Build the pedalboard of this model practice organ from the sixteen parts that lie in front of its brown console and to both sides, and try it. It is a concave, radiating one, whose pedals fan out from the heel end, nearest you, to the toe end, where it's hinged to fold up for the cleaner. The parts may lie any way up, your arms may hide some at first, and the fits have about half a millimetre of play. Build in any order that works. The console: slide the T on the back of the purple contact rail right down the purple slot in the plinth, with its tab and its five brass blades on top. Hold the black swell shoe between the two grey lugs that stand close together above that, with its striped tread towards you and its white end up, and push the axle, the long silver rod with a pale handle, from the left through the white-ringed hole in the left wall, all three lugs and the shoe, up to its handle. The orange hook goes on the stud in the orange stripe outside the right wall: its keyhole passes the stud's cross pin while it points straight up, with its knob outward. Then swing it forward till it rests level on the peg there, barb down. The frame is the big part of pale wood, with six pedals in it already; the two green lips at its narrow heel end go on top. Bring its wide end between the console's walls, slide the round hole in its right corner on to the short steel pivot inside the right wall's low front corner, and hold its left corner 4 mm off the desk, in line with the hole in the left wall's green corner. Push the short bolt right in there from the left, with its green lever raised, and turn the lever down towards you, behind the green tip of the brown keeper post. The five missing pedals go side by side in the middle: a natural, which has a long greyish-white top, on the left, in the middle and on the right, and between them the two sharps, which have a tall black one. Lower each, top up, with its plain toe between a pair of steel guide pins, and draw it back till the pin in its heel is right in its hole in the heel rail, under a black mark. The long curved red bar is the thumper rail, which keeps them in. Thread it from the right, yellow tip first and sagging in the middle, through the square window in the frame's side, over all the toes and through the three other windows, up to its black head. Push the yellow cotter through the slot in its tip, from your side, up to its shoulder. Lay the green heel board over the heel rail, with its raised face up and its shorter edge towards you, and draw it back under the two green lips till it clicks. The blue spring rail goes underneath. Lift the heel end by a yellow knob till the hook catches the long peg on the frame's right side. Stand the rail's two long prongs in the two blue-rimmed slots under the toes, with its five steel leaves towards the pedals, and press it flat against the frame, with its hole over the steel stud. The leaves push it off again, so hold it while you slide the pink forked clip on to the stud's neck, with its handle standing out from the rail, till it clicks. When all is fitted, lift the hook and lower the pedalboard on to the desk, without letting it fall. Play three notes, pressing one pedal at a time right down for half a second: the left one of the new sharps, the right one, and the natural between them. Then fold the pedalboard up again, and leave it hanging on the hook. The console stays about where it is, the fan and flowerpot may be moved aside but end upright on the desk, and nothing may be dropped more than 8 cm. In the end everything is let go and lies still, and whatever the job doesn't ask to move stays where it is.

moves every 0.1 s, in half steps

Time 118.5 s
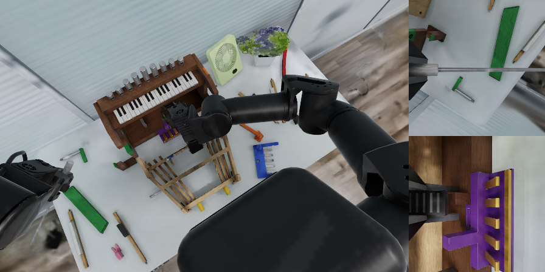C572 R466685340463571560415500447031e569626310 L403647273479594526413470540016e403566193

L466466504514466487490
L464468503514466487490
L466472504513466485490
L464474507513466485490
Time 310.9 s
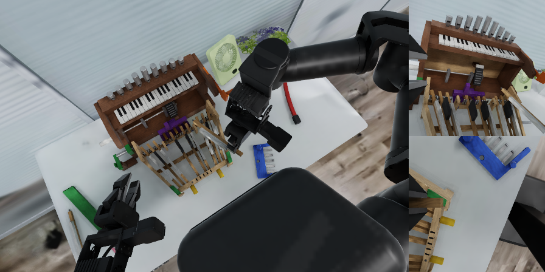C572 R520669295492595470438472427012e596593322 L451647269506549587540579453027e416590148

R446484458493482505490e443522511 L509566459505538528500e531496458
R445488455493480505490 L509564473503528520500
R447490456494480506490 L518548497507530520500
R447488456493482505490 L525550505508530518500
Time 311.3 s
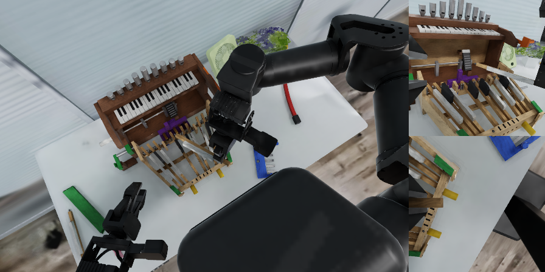C572 R509667286493593464449466421012e584596324 L454657266519545587514587452027e416589148

R446490458493482505490 L535552511510532519500
R445492459494480506490 L542556515510532519500
R465494476498488503490 L527536509503520511500
R471496479498490503490 L510516499498508503500
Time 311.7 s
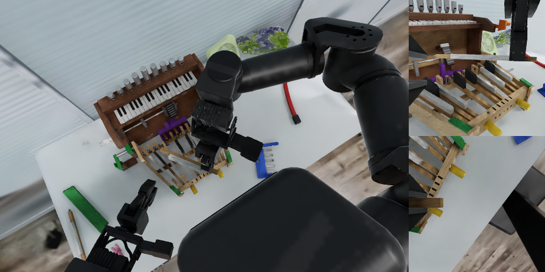C572 R500666279494592460459462417012e572598324 L460665268529543585498589455027e408589162

R467496477495488504490
R466496474495488504490 L497502501
R481498485497494501490
R485502487497494501490
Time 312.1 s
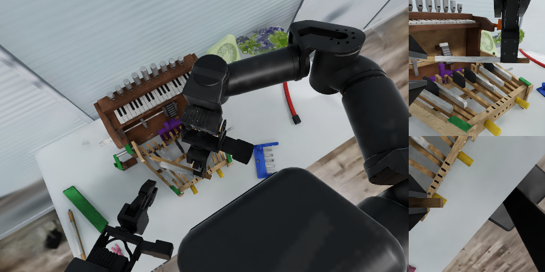C572 R495666276495590457465459416012e565599323 L460665268530543585497589455027e408589162

R485506487499494502490
R485506487499494502490
R488504489
R489504491499496502490e488514493
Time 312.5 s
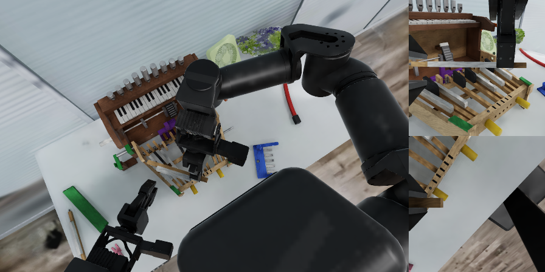C572 R492667273496590457468458415012e562600322 L460665268529544585497589455027e408589162

R489504491
R490502490497496501490
R491502492
R493502496
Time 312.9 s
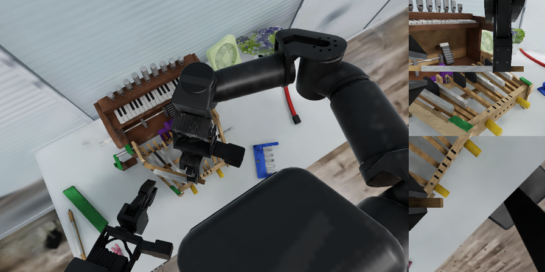C572 R491668272497590456470457415012e559602321 L460665268529543585497589455027e408589162

R497500498
hold
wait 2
L505508515
L511512525
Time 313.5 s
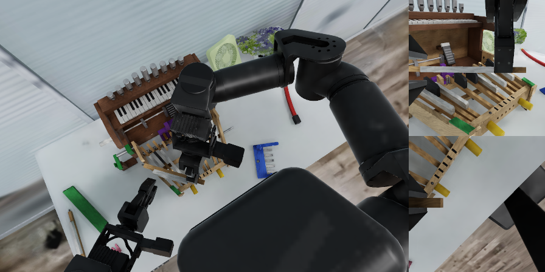C572 R490668272497590456470457415012e559602321 L460666270529543586497590456027e407589165

L518514524
L515510518
L513510514
L508508514
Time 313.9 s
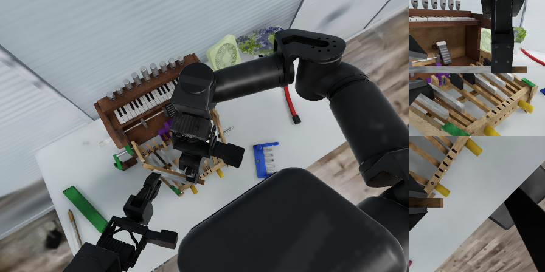C572 R490668272497590456470457415012e559602321 L463668274529543585497590456027e404590175

L507506511
L506506510
L505506512
L505506512
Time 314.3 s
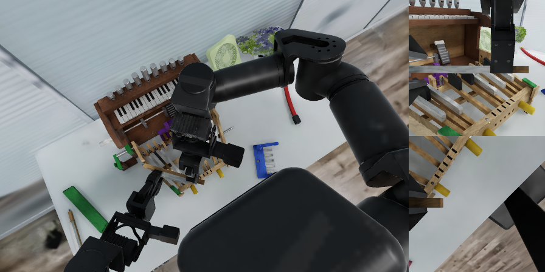C572 R490668272497590456470457415012e559602321 L463669276529543585497589455027e403590179

L504504509
L501502503
L500502500
hold
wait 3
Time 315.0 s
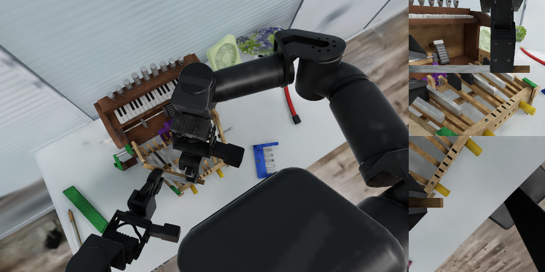C572 R490668272497590456470457415012e559602321 L464670277529543585497589455027e403591181

L500500500501500498473
L500498500501500498473
L500500500500502500485
L501500498500502500492
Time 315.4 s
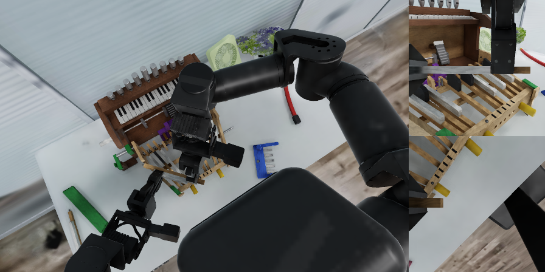C572 R490668272497590456470457415012e559602321 L464669277530543585497590456009e403591181

L501500498500500500492
L501500498500500500492
hold
R500500500499500502514
R500500500499500502514
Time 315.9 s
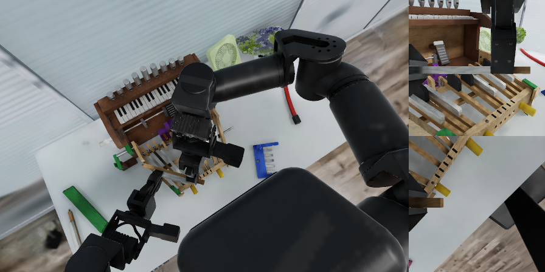C572 R490668272496589456471456415017e559602321 L464669277530543585497590456009e403591181

R500498500500500500511
hold
hold
hold
hold
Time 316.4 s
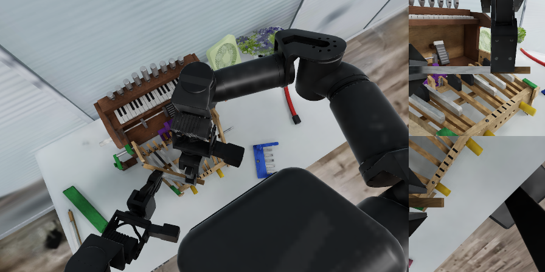C572 R490668272496589455471456415024e559602321 L464669277530543585497590456009e403591180

R503476511500500500513
R505450524500500500513
R505438535502500501508 L483478490498496499492
R504438537 L465458480497494498492
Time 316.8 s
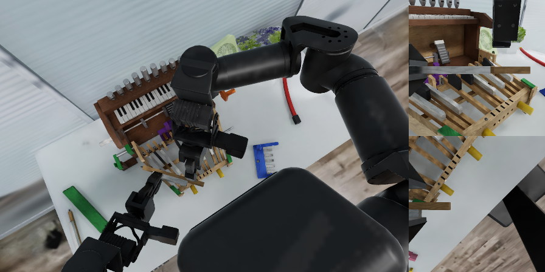C572 R491658276496589455471456415036e560596323 L462667275530544585498589454009e404590175

R504438537 L451442481495482493492
R503438536 L445434483491470488492
R503462527506516494500 L459442488490466485492
R505484519510530487500 L468452496491466483492
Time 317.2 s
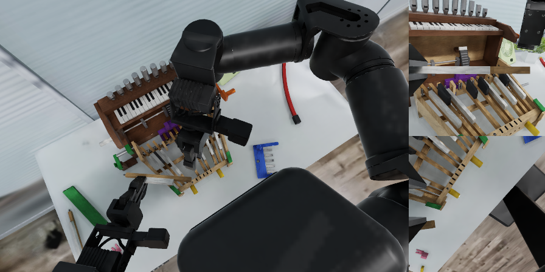C572 R491648281496590457463459417036e563587325 L454657271517549585516584448009e410588157

R515496511510534487500 L480466498489468482492
R513496510510534487500 L486470501488468484492
R516496512510534487500 L492474502489470487492
R518498513509534489500 L497474505490470485492
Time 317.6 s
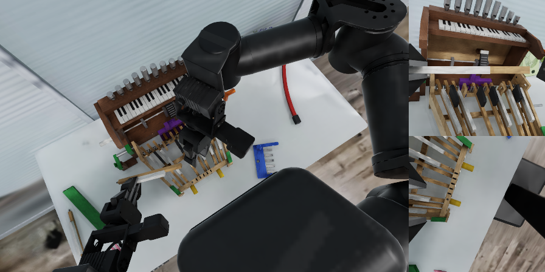C572 R494647284494593465439469427036e571584326 L450653269502557582541574447009e409587159

R523500513508536491500e550500501 L501478507490472485492
R525502512510536490500e551502499 L499476513490474490492
R526502510508536491500 L500478516490472490492
R528502511507536492500 L500480516489470487492
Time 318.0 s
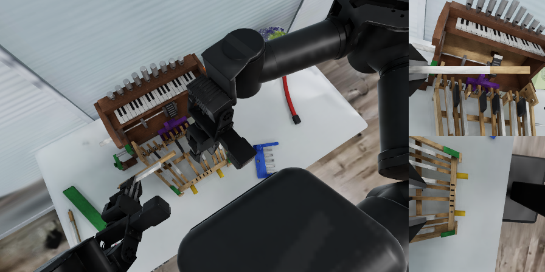C572 R499647286493596473419478446036e581583326 L450651269492565576560564451009e404582174

R531504515508536493500 L501486514486468485492
R533506514508536493500 L502488517486466485492e491492580
R537510516508536493500 L503490518488466484492e494500570
R537510516507536495500 L507498516488470484492
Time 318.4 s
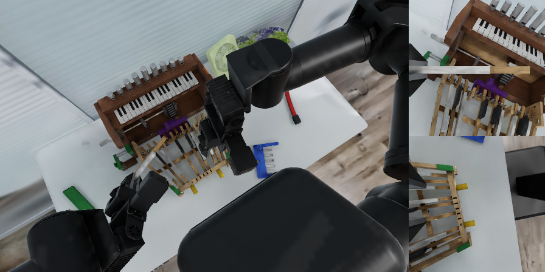C572 R505649290491598481406485469036e591582324 L451650271483574565578550463009e402579189

R539512516507536495500 L506502513487470486492
R541512517507536495500 L507500516487470486492
R543514518506536497500 L510504515488470484492
R543516518505538499500e550516480 L509504517488470484492
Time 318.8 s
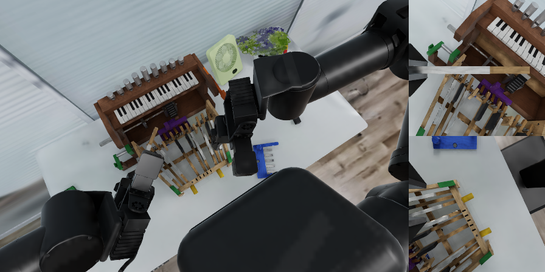C572 R513651294490599490401489495036e601583322 L453650273479582552590537478009e402578199

R546518517505538499500e549518479 L511508513486470485492
R547518515505536499500 L510506515487468486492
R548518516505538499500 L514510515487468483492
R548520516504538500500 L514512515487470483492
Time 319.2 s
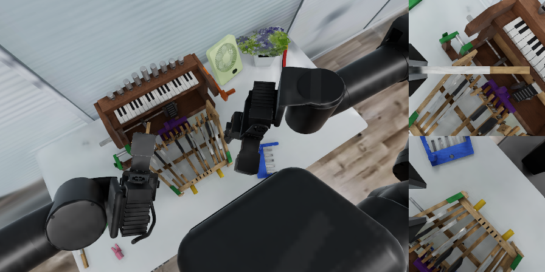C572 R521654298488599497403489520036e609585318 L455652275478589540596526495009e403578206

R550522517504538500500 L516514516486470485492
R553522516504538500500 L519516515486468485492
R551524515505538503500 L521518516486468485492
R553524516505538503500 L522520517487470483492e512494539
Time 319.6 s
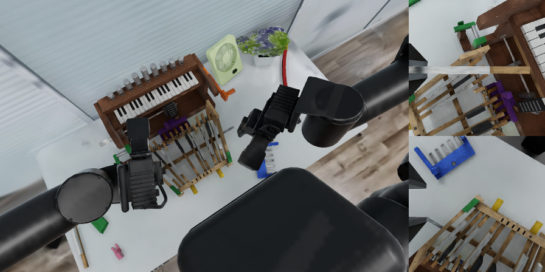C572 R532659303486599506414485549036e618587312 L460656278483596523597513519009e405580214

R554526515503536502500 L525524521488470484492e515492543
R553526516504536505500 L522524522487468486492
R555526517504538505500 L529530521486468485492
R556526518502538504500 L536538523486470485492
